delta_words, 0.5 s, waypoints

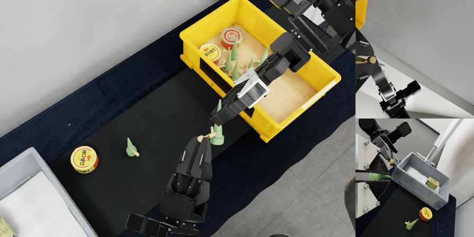R 89 772 398, -69 56 -45, 4 65 75, 13. L 47 775 335, 26 -30 92, 74 -54 -39, 12. Camera 1117, 0 89 45, 100 0 0

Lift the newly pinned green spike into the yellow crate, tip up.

R right 0 tipaway 0 close 13 L right 8 down 7 away 4 tipaway 0 close 12
